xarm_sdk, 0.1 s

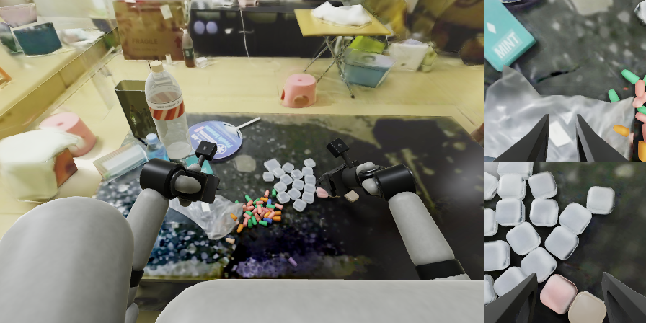R 528 -197 55, 56 36 -75, 53 -85 -1, 56. L 469 152 87, 55 -19 -82, -33 -94 0, 23. Base. Camera 64 59 611, 70 0 -72, 0 -100 0
right.set_servo_cartesian([528.3, -196.7, 55.1, -179.0, -41.4, 31.4])
right.set_gripper_position(528)
left.set_servo_cartesian([469.5, 152.1, 87.2, 179.9, -35.3, -19.1])
left.set_gripper_position(215)
base.move(0.0, 0.0, 0.0)

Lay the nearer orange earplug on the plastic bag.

right.set_servo_cartesian([536.3, -185.3, 55.5, -179.4, -41.5, 31.1])
right.set_gripper_position(534)
left.set_servo_cartesian([460.9, 146.6, 83.7, 180.5, -35.0, -19.6])
left.set_gripper_position(218)
